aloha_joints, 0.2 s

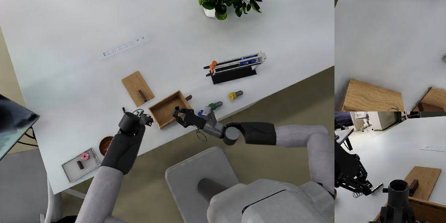R joints 28 40 -73 -105 55 -9 -22, 450 45 157, 75 64 -18, 60 -76 -24, 25. L joints -92 46 111 -85 113 -45 23, 500 176 123, 24 -29 -93, 84 55 4, 14. Camera 283 172 1120, 20 -9 -98, -41 -91 0
[-1.606, 0.801, 1.939, -1.486, 1.981, -0.782, 0.409, 0.20, 0.497, 0.703, -1.275, -1.839, 0.968, -0.151, -0.388, 0.35]

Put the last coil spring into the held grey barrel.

[-1.581, 0.910, 1.870, -1.631, 1.914, -0.703, 0.302, 0.00, 0.497, 0.703, -1.275, -1.839, 0.968, -0.151, -0.388, 0.17]
